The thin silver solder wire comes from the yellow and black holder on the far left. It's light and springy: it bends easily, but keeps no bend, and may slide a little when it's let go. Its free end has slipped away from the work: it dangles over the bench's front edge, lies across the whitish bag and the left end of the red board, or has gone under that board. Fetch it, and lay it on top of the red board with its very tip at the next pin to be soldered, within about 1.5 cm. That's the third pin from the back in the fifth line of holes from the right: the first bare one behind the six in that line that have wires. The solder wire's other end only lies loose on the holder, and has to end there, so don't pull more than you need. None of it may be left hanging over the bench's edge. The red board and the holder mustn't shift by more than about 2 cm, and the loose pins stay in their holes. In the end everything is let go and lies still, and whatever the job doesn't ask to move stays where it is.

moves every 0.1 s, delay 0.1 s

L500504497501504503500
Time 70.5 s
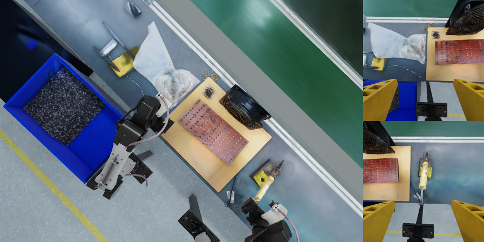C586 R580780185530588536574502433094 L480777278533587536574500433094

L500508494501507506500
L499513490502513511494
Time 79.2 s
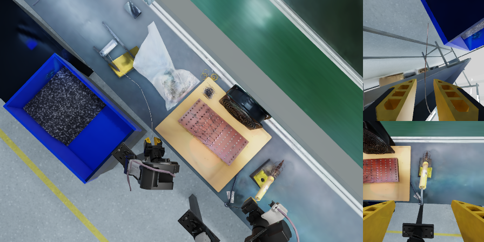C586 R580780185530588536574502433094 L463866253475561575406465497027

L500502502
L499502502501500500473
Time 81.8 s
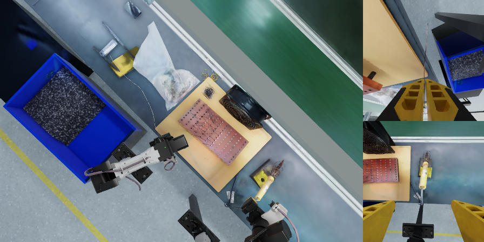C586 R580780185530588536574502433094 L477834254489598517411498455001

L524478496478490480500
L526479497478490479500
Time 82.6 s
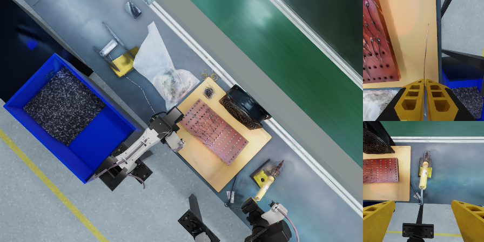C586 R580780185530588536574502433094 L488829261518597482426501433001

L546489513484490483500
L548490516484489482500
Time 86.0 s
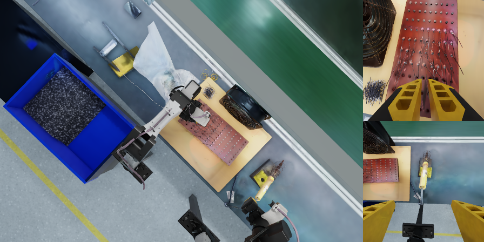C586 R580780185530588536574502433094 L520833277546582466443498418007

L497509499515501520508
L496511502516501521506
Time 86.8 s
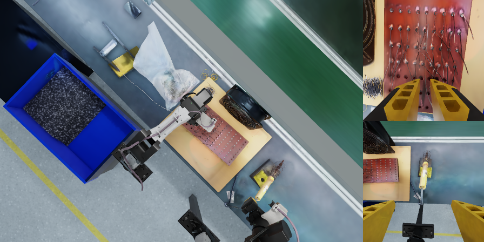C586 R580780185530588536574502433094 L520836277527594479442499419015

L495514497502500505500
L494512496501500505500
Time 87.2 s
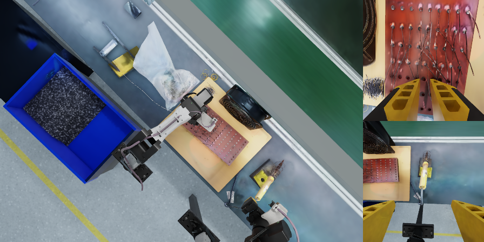C586 R580780185530588536574502433094 L520837277527594480442499419015

L493510496501500504500
L493510496501500504500
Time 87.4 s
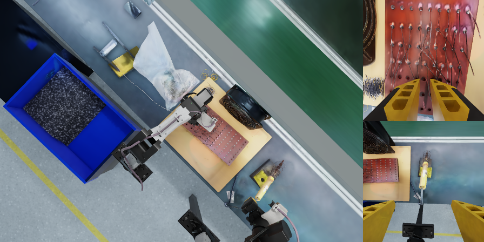C586 R580780185530588536574502433094 L520837277526594480442499419015

L495507497501500503500
L498503498
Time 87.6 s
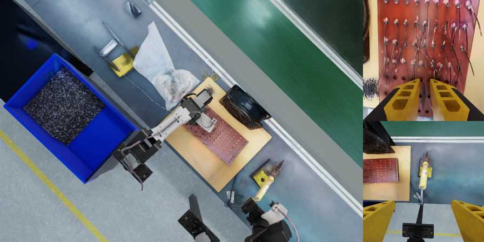C586 R580780185530588536574502433094 L519838276524595480442498419015

L498502499
L498502499
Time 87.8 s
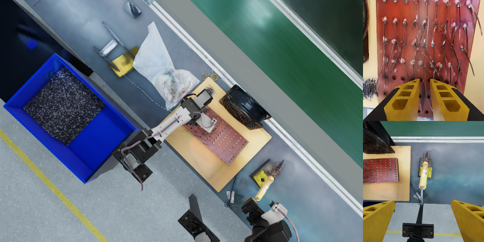C586 R580780185530588536574502433094 L519838276524595480442498419015

L498502499
L498502499
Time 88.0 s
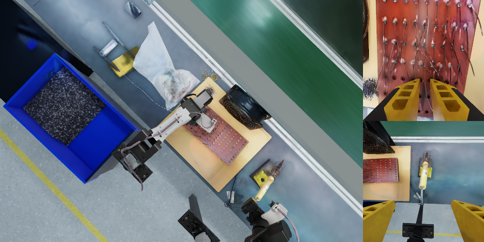C586 R580780185530588536574502433094 L519838276524595481442498419015

L498502499
L498502499
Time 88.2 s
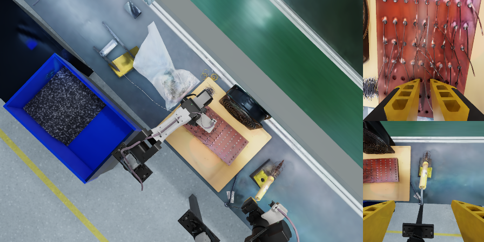C586 R580780185530588536574502433094 L519838276524595481442499419015

L499502499
L499502499
L499502499
L499502499
L499502499500500501485
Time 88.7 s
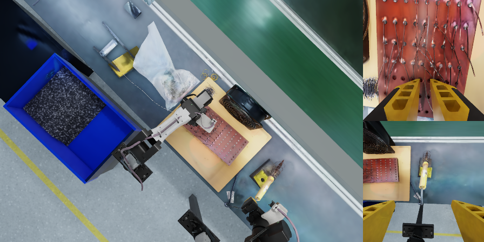C586 R580780185530588536574502433094 L519838276524595481442499419015

L499502499500500501485
L498502498
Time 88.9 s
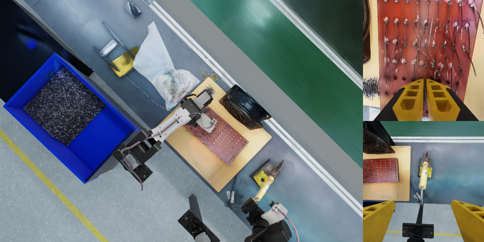C586 R580780185530588536574502433094 L519838276525595482442499419002

L498501498
L498501498
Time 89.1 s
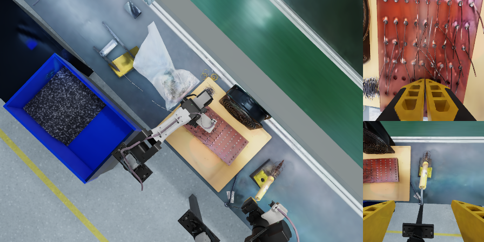C586 R580780185530588536574502433094 L519838276525595482442499419000

L499501499
L500498499497500498500
L501494500496500496500
L505490500493501493500
L508485500491501490500
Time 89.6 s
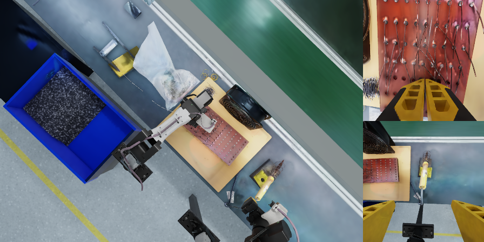C586 R580780185530588536574502433094 L519838276524595480442498419000

L517485504493501489500
L522486509495500490500
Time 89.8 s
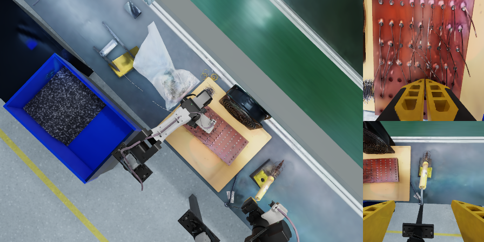C586 R580780185530588536574502433094 L519838275525594476442495419000

L525486510497500491500
L525488511500500493500
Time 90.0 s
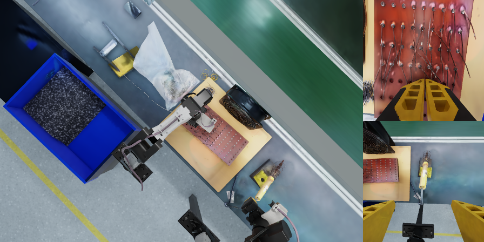C586 R580780185530588536574502433094 L520838275526593475442494419000

L522490510501500495500
L521491511503500496500
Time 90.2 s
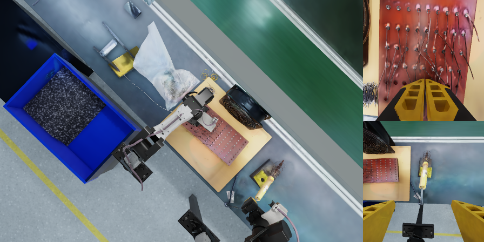C586 R580780185530588536574502433094 L521838276525593474442493419000

L520494510505500498500
L515497509507500501500
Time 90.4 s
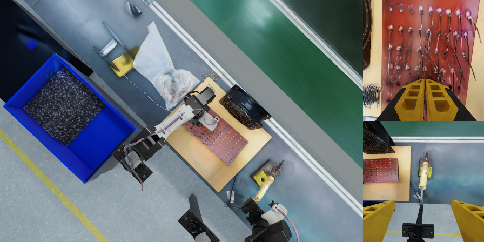C586 R580780185530588536574502433094 L523838276525593475442494419000

L512500509508500503500
L510500509506500502500
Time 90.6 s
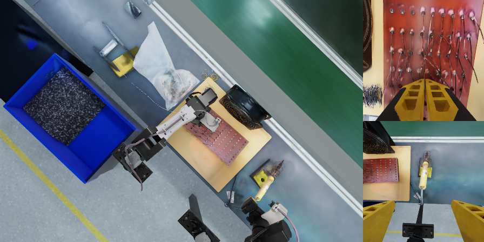C586 R580780185530588536574502433094 L524838276522595478441495419000

L509500509504499500500
L509499509
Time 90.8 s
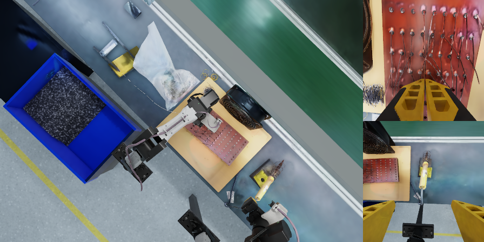C586 R580780185530588536574502433094 L524838276521596480441496419000

L509499509
L509499509
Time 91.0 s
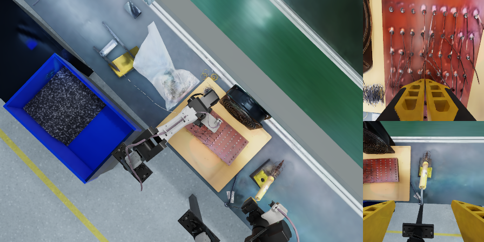C586 R580780185530588536574502433094 L524838276521596480441496419000

L509499509
L507499507
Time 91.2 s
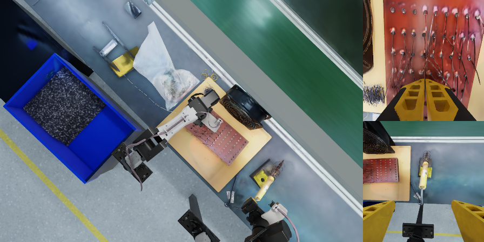C586 R580780185530588536574502433094 L525838277521596480442496419000

L505499506
L504499505
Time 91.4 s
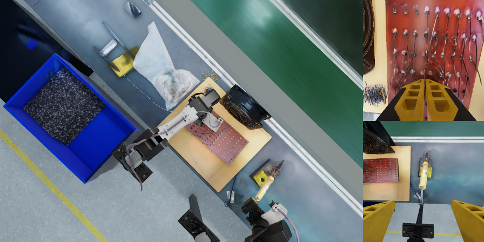C586 R580780185530588536574502433094 L525838277521596480442496419000

L505499505
L504499505
L504499505
L504499505
L504499505
L504499505
L504499505
L504499505
L504499505
L505498505501498499500
L505496505501496499500
L506494506501493499500
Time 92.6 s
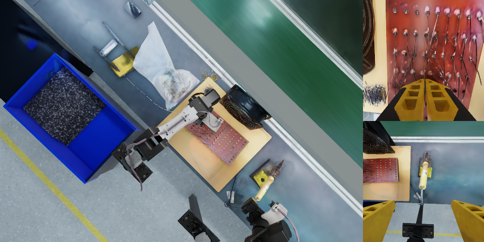C586 R580780185530588536574502433094 L525838277521596480442496419000

L506492506502490498500
L507491507502490498500
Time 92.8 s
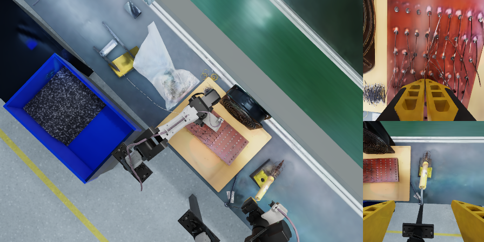C586 R580780185530588536574502433094 L525838277521596480446495416000

L506492507502491498500
L504493505502494499500
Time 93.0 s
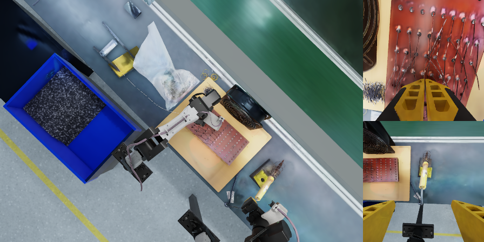C586 R580780185530588536574502433094 L526838277521596481449495414000

L504495505503497499500
L504497505505498501500
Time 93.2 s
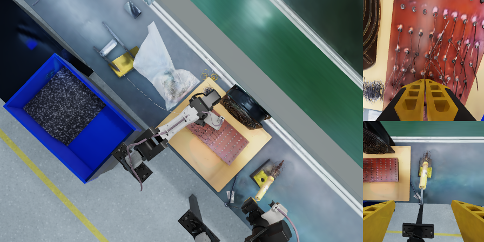C586 R580780185530588536574502433094 L526838277521596481451494413000

L504499505505499502500
L504499506505499501500
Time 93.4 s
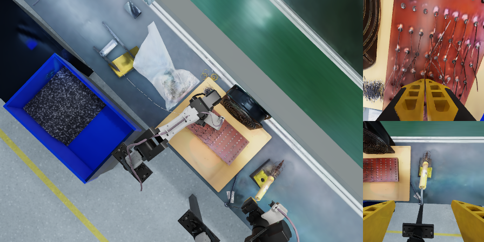C586 R580780185530588536574502433094 L526838277520597483451495413000

L503498505503499500500
L503499505
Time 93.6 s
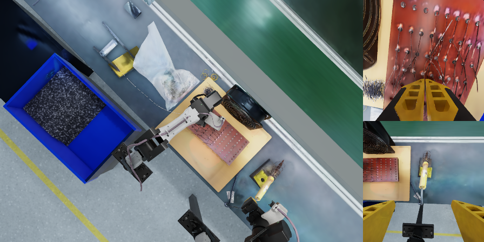C586 R580780185530588536574502433094 L526838277519597484451496413000

L503499505
L503499505
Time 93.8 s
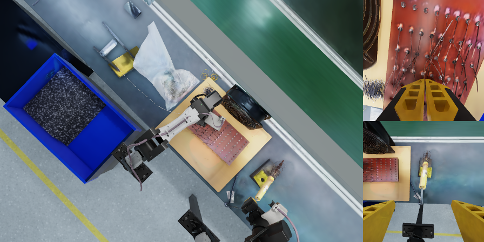C586 R580780185530588536574502433094 L526838277519597484452496413000

L502499505
L502498505
L502499505
L502499505
L502498504
L502498504
L501498504
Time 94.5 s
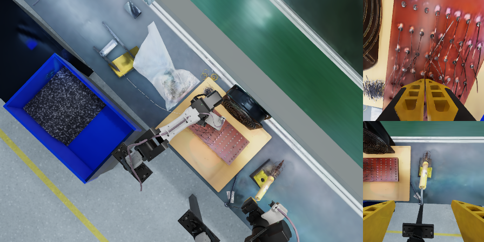C586 R580780185530588536574502433094 L527838278520597485452496413000

L500499503
L500499502
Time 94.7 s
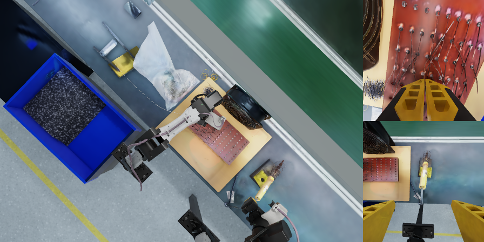C586 R580780185530588536574502433094 L527838278520597485452496413000

L500498502
L500499502
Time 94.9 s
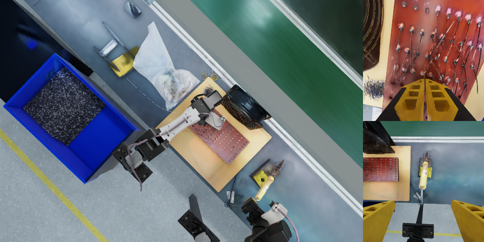C586 R580780185530588536574502433094 L527838278520597485452497413000

L500499501
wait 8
L499498500500503500500
L499498500500506499500
L499498499499510498500
